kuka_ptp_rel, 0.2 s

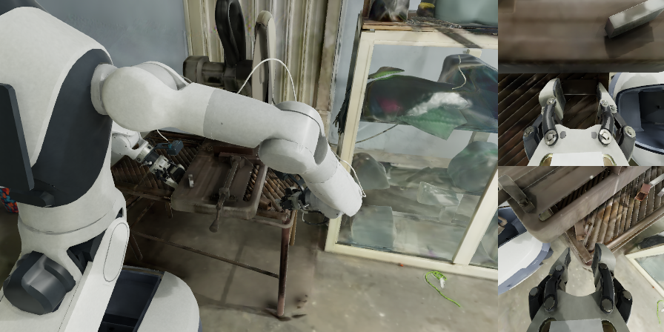R joints -100 -7 45 -61 -63 -39 -53, 288 -487 75, 53 66 -54, 78 -62 0, 39. L joints 40 -79 9 -58 48 -25 -1, 378 -91 27, 3 -76 -65, -100 -4 0, 60. Camera -541 -567 749, 81 18 -55, 22 -98 -1

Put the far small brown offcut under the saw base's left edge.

R: GRIP(40.1)
L: PTP_REL {A1 0.02, A2 -1.05, A3 0.20, A4 1.67, A5 0.32, A6 -0.95, A7 0.90}
L: GRIP(19.7)
